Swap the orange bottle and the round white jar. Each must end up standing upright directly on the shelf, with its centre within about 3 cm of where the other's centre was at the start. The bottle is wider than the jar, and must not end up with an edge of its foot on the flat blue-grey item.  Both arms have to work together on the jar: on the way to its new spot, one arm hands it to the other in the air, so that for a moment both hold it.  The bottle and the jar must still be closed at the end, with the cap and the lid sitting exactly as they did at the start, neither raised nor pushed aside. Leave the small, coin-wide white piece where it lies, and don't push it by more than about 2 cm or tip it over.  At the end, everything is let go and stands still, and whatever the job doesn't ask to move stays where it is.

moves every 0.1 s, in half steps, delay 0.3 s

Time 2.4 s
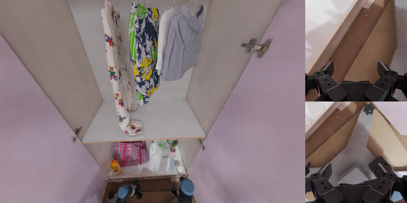C537 R547754288498600498579500438085 L471830317543587525551499414085

L506516488
L503510492
L501508493
L501506493
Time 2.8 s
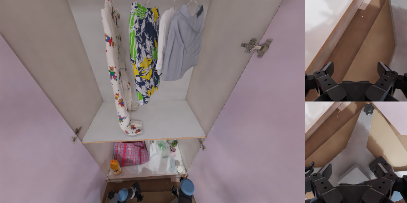C537 R547754288498600498579500438085 L472833315546585526548500412085

L501506493
L502506495
L502506495
L500506496
L500506496
L500504496
L500504496
L500504496
L500504496
L500504496
L500504496
L500504496
L500504496
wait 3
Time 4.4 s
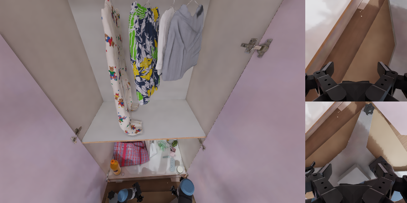C537 R547754288498600498579500438085 L472834314546585525548500412085

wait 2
R503502505
R509510518502500499500
R517520541505500496500
R530534568506500495500
R543550595509500491500
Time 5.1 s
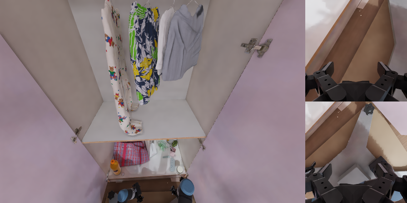C537 R547754289498600498579500438085 L472835314546585525548500412085

R552568619513500490500
R560584640514500487500
R566600654517500485500
R570614666518500483500
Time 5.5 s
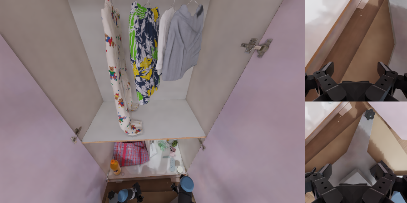C537 R551759297500600501578500438085 L472835314546585525548500412085

R571628670520500482500
R571640670522500481500
R568648667522500481500
R564654660524500480500
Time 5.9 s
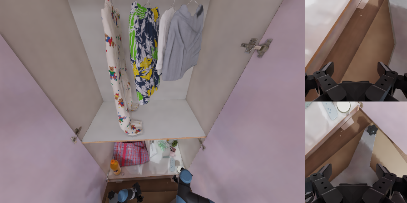C537 R559771316507599508578500438085 L472835314546585525548500412085

R561658648524500480500
R554660634524502480500
R547658619524502480500
R542652602523502483500
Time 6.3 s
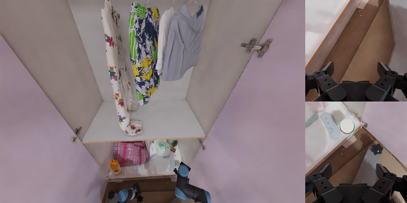C537 R568788336515597518578499438085 L472835314546585525548500412085

R535644588521502483500
R529634570519502484500
R523622558518502487500
R519608544516502488500
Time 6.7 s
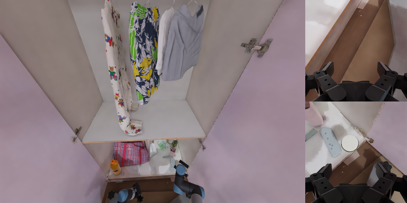C537 R574807351523593527578499437085 L472834314546585525548500412085

R514590533515502489500
R508572523512502492500
R505552515508502494500
R502534508505502496500
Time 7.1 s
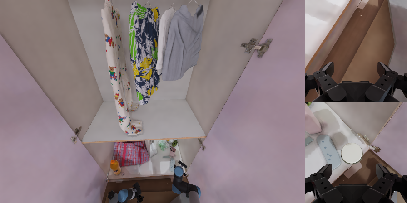C537 R577821358528590534577500437085 L472834314546585525548500412085

R500522504
R499512503
R498508501
R498506501
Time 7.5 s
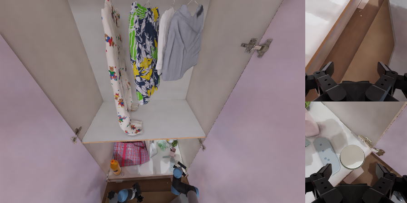C537 R578826359531588537577500436085 L472834314546585525548500412085

R497504499
R497504499
hold
hold
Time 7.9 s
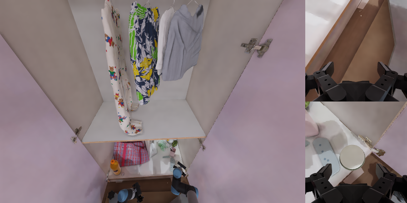C537 R578827359531588537577500436085 L472834314546585525548500412085

hold
R509536518
R528604549
R538638562
R535622554
R527588538
R517550523
R510522513
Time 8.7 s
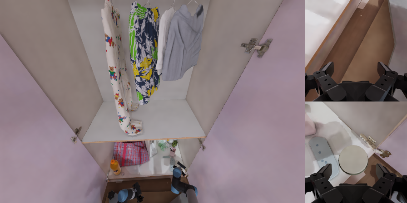C537 R580839364531588536577499436085 L472834314546585525548500412085

R508508507
R507502506
R506498504
R506498504
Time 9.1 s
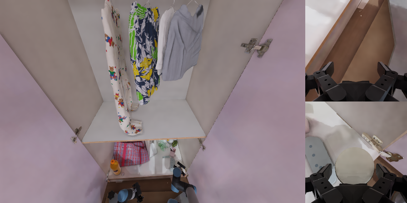C537 R582845367531588536577499436085 L472834314546585525548500412085

R506498504
R506498504
R506498504
R506496504
R505496502
R504498503
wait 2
R501498502500500500460 L501498502506500488500
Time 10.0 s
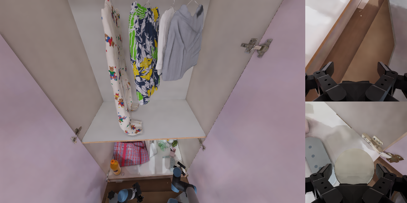C537 R582845367531588537577499436085 L472834314546585525548500412085

R503498501500500500460 L501496502513500476500
R502498499500500500460 L503494501519500465500
L503492501522500458500
R500498500500500500460 L502490499525500455500
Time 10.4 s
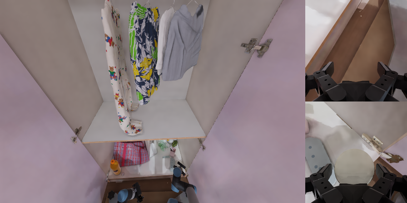C537 R582845367531588537577499436085 L473834314548584526548500412085

R500500500500500500460 L499490498524500453500
R500500500500500500460 L499490498526500452500
R499498498500500500460 L499490498526500452500
R499494498 L498492496521500461500
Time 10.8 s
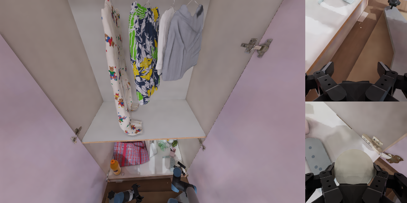C537 R582845367531588537577500436064 L473833315562571534548500412085

R497490499 L498494496515500471500
R496486497 L496496495510500480500
R496484497 L496498497507500486500
R496480497 L496500497504500489500
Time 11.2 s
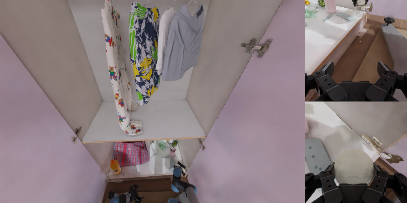C537 R582845367531588537577500436064 L474832315573555540548500412085

R495480498 L497500499503500492500
R495480498 L498500501504500494500
R495482498 L500500500504500494500
R495482498 L500500500504500494500
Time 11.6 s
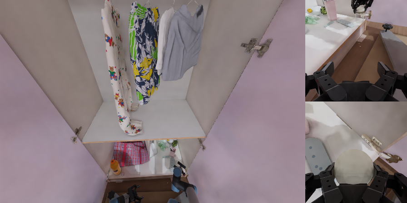C537 R582844367531588536577499436063 L473832315576549541548500412085

R496482500 L500498500
R494484501
R494484501 L498498501502500495500
R494484501
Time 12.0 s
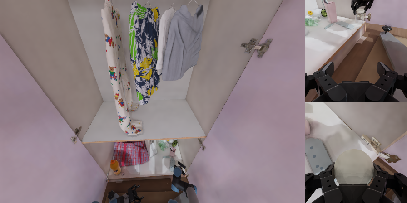C537 R582842367531588536577499436063 L473832315578547542548500412085

R494482501
R496482500 L498500501503500496500
R496482500
R496482500 L498500501503500496500
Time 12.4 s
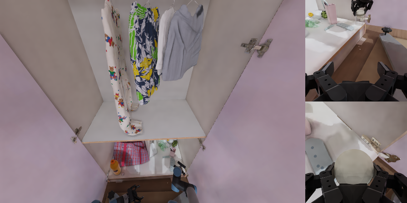C537 R582842367531588536577499436063 L473831315578545542547500412085

R496482500 L498500501502500495500
R494484501
R496486500
R496488500
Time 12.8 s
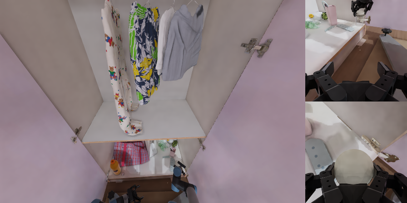C537 R582841366531588536577499436063 L473831315579544543547500412085

R496488502
R496490502
R496490502
R496490502
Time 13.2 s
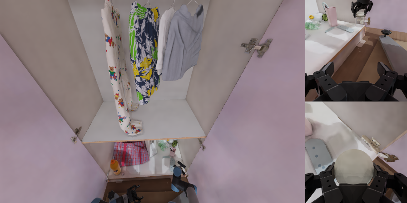C537 R581840366531588536577499436063 L473831315580542543547500412085

R496490502
R496490502
R496492502
R498494501
R498496501
hold
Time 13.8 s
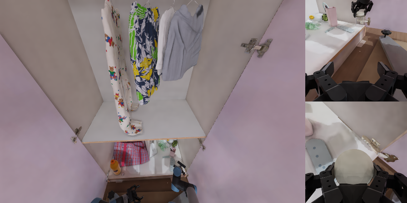C537 R581839367531588536577499436063 L473831315580542543547499412085

hold
R497500499500498500490
R490500498498492501490
R479500497496484500490
R464500495492474502490
R449502491487464502490
R432502488483454501490
